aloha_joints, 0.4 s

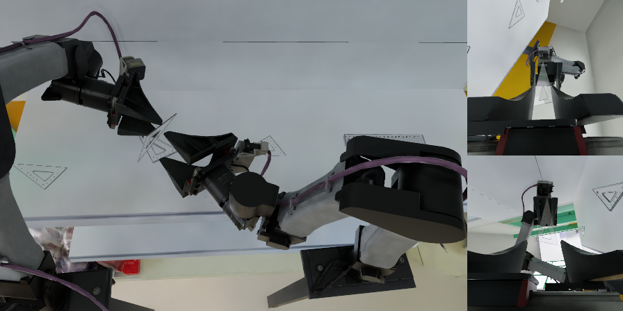R joints 69 100 26 76 36 105, 216 59 173, 83 55 2, -13 23 -96, 77. L joints -11 115 82 -68 76 1, 277 90 165, -23 -94 -24, 14 -28 95, 35. Camera -82 3 713, 45 -9 -89, -10 -99 5
[-0.186, 2.014, 1.428, -1.189, 1.321, 0.012, 0.41, 1.210, 1.752, 0.448, 1.325, 0.625, 1.827, 0.89]

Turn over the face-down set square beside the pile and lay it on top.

[-0.185, 2.028, 1.475, -1.222, 1.333, 0.012, 0.35, 1.210, 1.752, 0.448, 1.331, 0.625, 1.828, 0.90]
